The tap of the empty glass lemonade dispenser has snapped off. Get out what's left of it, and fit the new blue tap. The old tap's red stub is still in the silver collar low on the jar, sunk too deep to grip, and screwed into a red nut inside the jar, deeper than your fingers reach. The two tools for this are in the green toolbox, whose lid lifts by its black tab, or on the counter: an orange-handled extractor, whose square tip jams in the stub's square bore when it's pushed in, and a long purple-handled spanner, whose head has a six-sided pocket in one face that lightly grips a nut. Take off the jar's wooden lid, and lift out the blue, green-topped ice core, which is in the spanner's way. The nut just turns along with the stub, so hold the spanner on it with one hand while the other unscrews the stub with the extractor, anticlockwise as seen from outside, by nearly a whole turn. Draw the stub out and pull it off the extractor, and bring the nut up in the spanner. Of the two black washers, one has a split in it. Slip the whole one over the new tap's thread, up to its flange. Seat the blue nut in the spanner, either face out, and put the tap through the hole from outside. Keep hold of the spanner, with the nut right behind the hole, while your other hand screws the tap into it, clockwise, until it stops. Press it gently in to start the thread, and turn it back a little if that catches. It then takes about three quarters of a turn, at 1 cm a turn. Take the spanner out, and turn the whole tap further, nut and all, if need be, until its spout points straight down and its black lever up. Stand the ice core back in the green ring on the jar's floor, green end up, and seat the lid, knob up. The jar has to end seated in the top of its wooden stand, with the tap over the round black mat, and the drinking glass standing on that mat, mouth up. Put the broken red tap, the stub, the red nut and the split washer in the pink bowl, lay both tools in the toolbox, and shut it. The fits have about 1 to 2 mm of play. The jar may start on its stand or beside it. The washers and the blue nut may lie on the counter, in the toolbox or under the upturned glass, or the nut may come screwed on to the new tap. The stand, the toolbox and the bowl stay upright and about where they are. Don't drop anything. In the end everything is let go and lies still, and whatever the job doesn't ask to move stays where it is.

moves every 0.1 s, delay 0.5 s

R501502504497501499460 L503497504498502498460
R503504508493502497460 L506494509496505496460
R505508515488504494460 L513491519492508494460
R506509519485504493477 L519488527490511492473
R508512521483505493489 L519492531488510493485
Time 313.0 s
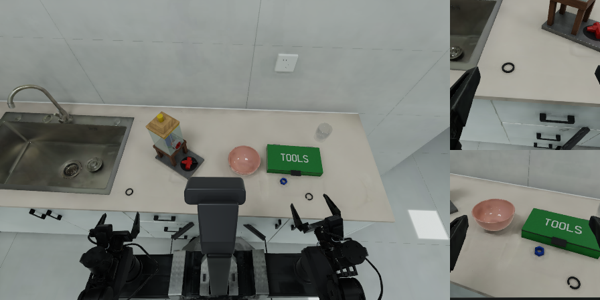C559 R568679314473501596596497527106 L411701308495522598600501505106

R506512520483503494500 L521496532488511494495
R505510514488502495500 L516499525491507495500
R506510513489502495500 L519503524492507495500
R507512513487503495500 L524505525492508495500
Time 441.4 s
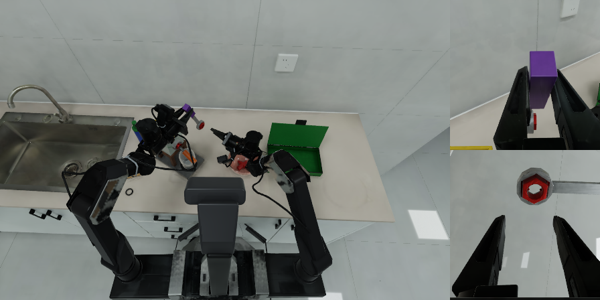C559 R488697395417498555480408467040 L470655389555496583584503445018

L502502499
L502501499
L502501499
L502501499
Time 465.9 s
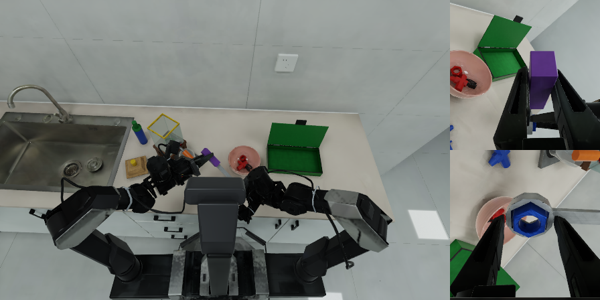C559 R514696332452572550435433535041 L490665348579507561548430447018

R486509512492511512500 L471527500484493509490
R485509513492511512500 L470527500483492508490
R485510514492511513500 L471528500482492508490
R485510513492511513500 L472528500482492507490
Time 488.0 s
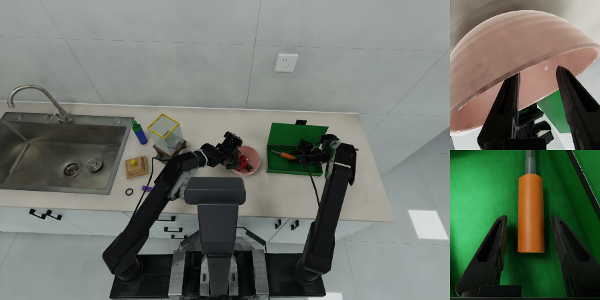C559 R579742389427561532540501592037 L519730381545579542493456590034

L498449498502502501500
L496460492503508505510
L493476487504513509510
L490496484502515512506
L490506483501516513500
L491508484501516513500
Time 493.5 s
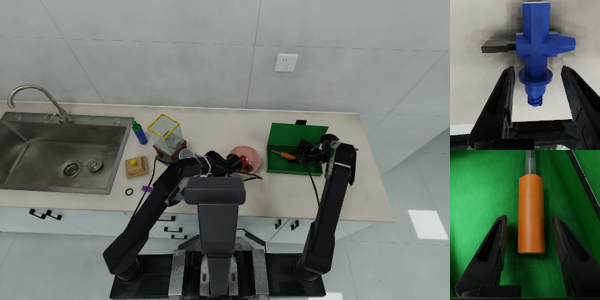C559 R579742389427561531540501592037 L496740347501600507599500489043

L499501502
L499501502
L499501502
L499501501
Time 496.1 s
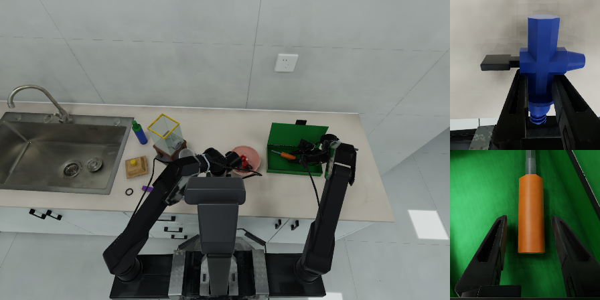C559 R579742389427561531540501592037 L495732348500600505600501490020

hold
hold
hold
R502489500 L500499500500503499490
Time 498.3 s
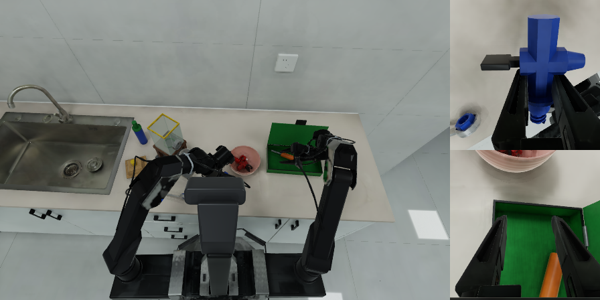C559 R561721376419555519507476597037 L497722347522596515580491441020

R479491487507491502500 L500493501506510498490
R478490486508491501500 L500492502507509497490
R474489484511489502500 L500492502509513497490
R479491486508491502500 L499494502507509498490
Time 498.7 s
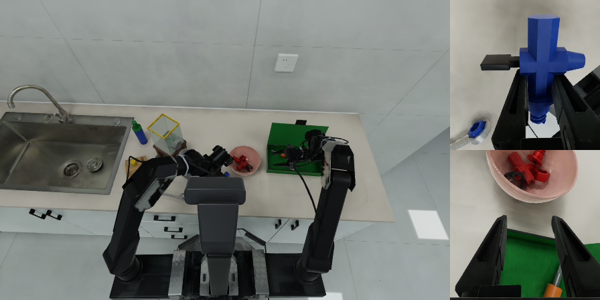C559 R552718372416553514494466594037 L497720346528594518570493429020

R479491485508490502500 L499493502507508498490
R475490483510488502500 L500492502509512498490
R478491486507491502500 L500493502507509498490
R478490486508491503500 L500493502508509498490
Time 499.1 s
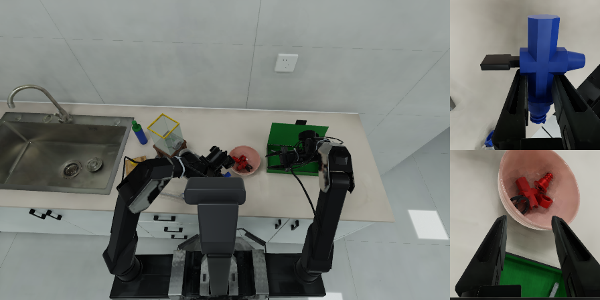C559 R544715367414550509483455587037 L498718346535591521556498417020

R475490484511489503500 L500493502510512498490
R479492486508491502500 L499493501507508498490
R481491487507491503500 L499493502507507498490
R481492487508491503500 L500493503509509498490
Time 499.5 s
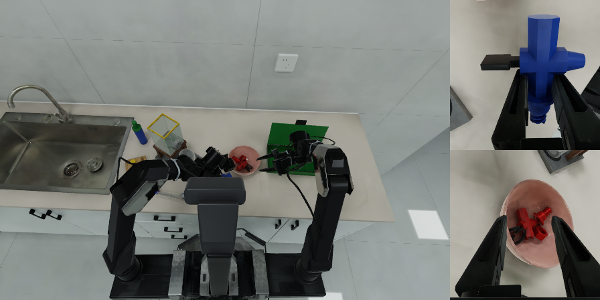C559 R533711360412547501471444577037 L498715346541588525542506410020

R479492486508491503500 L500493502508509498490
R487494491505495502500 L499495502505505499490
R490495493504496501500 L499497503
R491496494504495501500 L499498503
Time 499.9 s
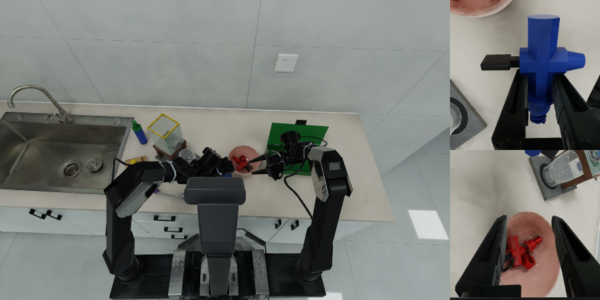C559 R526708356411545496465435567037 L499714346546585527531513406020

R490495493504495502500 L499498503
R491497495503497502500 L499498503
R492497495503497501500 L499498503
R494497495503497501500 L499498502
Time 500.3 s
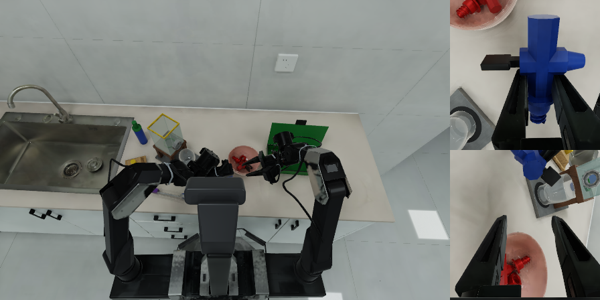C559 R519705353410542491461428558037 L499712346550582529522520405020

R494497496503497501500
R494497496503497501500
R495497497502498501500
R497498498
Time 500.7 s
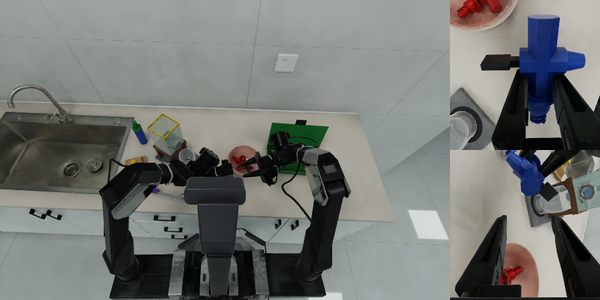C559 R516704351410541489459425552037 L499712346550582529522520405020

hold
hold
hold
hold
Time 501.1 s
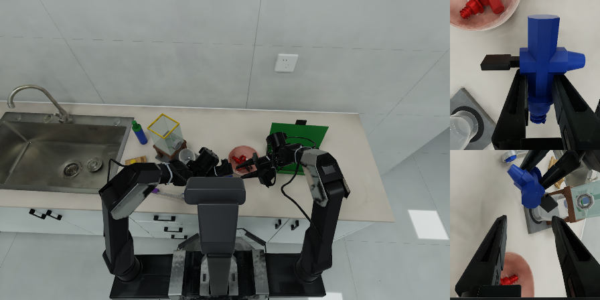C559 R514704349410541486458424549037 L498712346550581530522521405020

R493503498
R486507497
R488506496
R490506496
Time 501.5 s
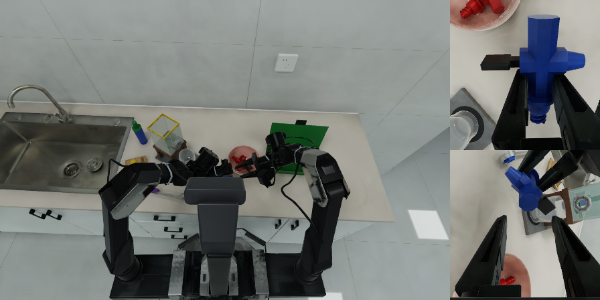C559 R513703349410540486458423548037 L498712346550581530522521405020

R491505497
R490505497
R492505498
R495504499
R496505499
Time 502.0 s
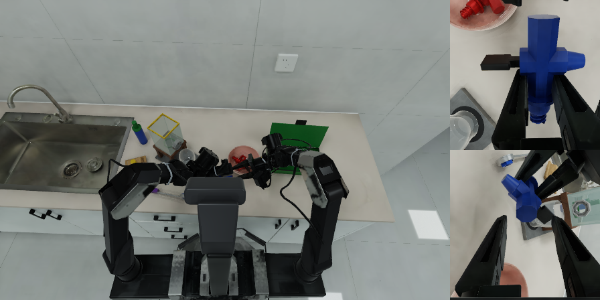C559 R509704348409540487459422547037 L498712346550581530522521405020

R494505499
R493505498
R493505498
R496504499499500499463
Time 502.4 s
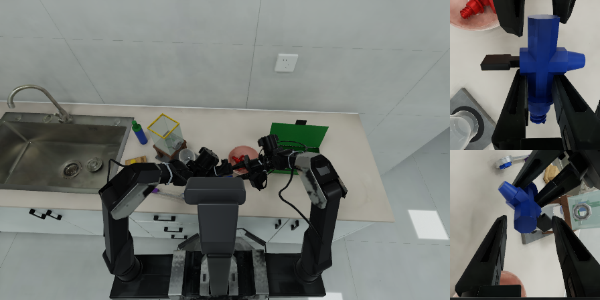C559 R506705347409540487459422547037 L498712346550581530522521405020

R499503499499500499463
R500501500499500500477
R500500501499500500482
R500501501500500500481
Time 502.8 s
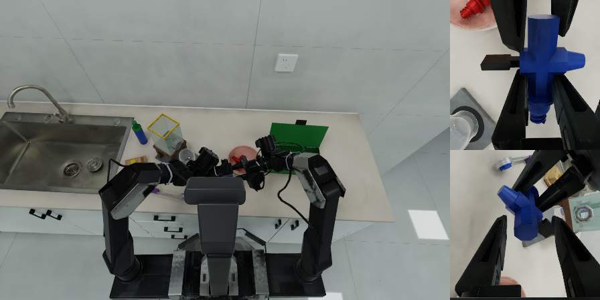C559 R504706347409540487459422547037 L498712346550581530522521405020

R500501501500500500481
hold
hold
hold
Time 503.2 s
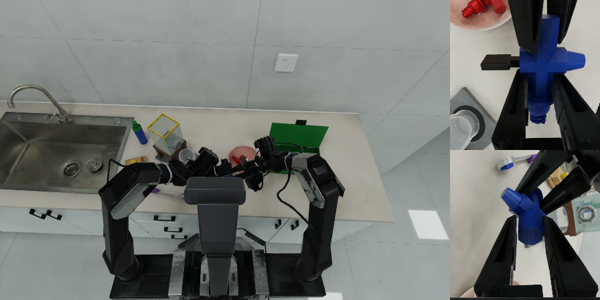C559 R503707347410540487458422547020 L498712347550581530523521405020

hold
hold
hold
L501500500500500500520
L501500500500500500520
L500500500500500500517
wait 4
L496494498
L493487496
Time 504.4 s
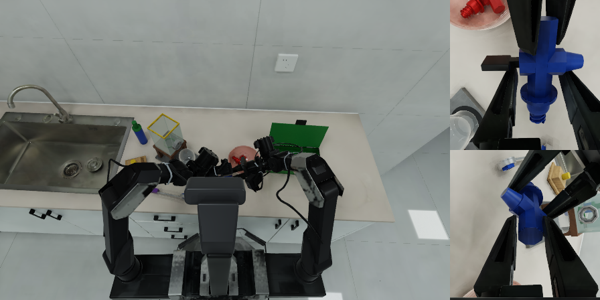C559 R503708347410541486458423548020 L498712346550581530522521405038

L487476492
L483470489
L489477493
L490490499501500502512
L487501501501501507512
L475504502502502513507
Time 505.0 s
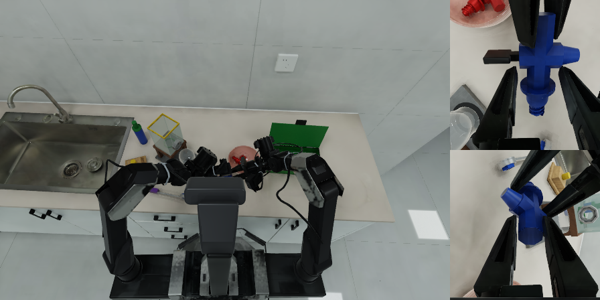C559 R503708347410541486458423548020 L496709345550582529522521405038

L467503503502503516500
L462505502501503516500
L462505501500503513500
L464506501500502512500
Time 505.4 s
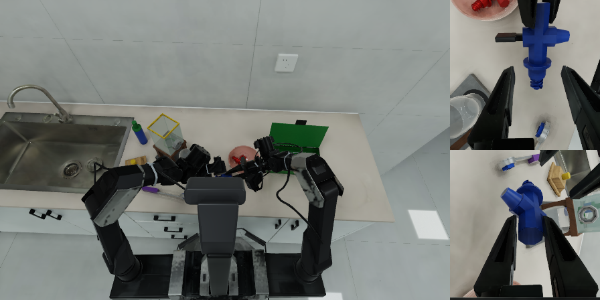C559 R503708347410541486458423548020 L492702343549582530521522405046

L463508500499502511500
L462510498498503510500
L460511498498502510500
L474507498499500506500
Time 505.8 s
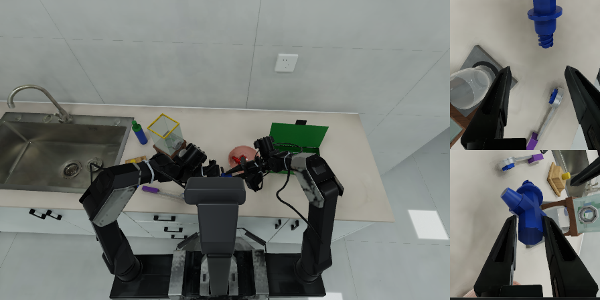C559 R503708347410541486458423548020 L480705344533590530511528405049

L475507499498501505500
L469509499497503506500
L461512500496501507500
L474508499497500504500
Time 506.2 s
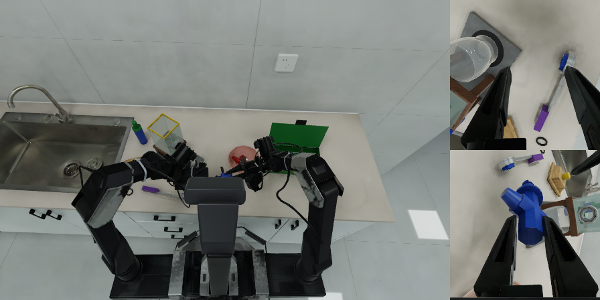C559 R503708347410541486458423548020 L466708344521594529502529404049

L475507499497500503500
L469509499497502504500
L461512499496501506500
L475507499497500504500
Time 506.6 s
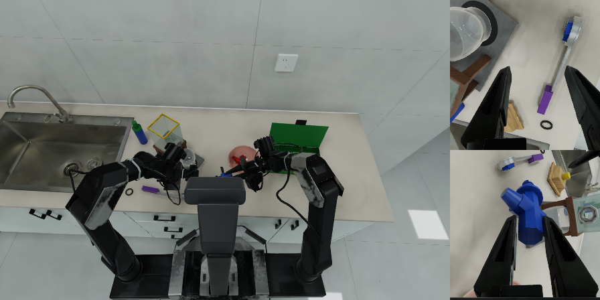C559 R503708347410541486458423548020 L455711345513596526496527404049

L476507500496500503500
L470510499495502503500
L461513499495501504500
L475510498496500502500
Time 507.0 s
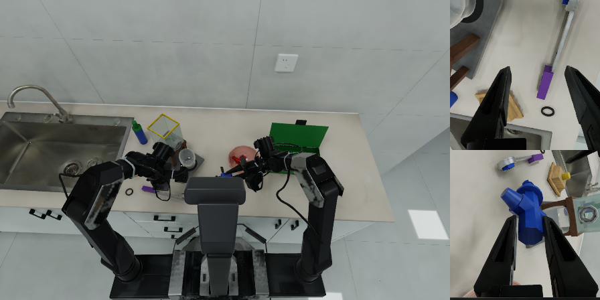C559 R503708347410541486458423548020 L441715345507597521491522403049

L475509499496500502500
L469510500495502502500
L462513499494501503500
L475509499496500501500
